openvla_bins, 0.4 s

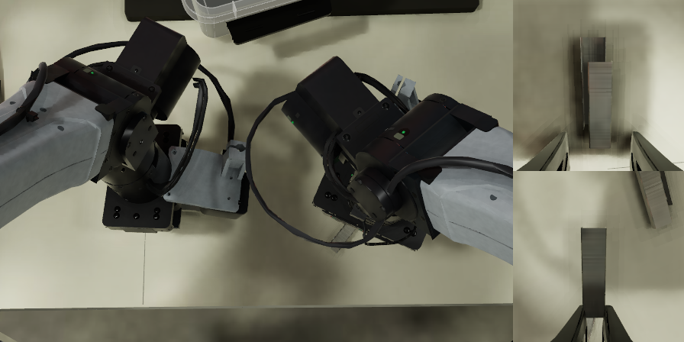R 113 34 689, 5 15 99, 91 41 -11, 13. L -95 31 721, 14 32 94, -7 95 -31, 41. Camera 713, 2 -30 -95

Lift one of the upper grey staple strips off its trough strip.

142 113 143 125 123 99 19 128 128 128 128 128 128 104
